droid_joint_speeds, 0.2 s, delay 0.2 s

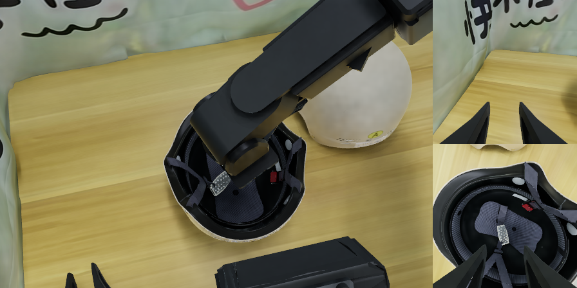R joints -108 8 121 -121 91 -5 -69, 273 -29 173, 8 -20 -98, -92 -39 0, 44. L joints -61 -2 -2 138 3 13 1, 150 244 119, 96 19 -22, 20 -98 0, 34. Camera 120 45 726, 30 -6 -95, -21 -98 0

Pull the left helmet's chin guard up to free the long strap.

[0.10, 0.06, -0.10, 0.02, 0.05, -0.04, -0.16, 0.55, 0.00, 0.00, 0.00, 0.00, 0.00, 0.00, 0.00, 0.66]
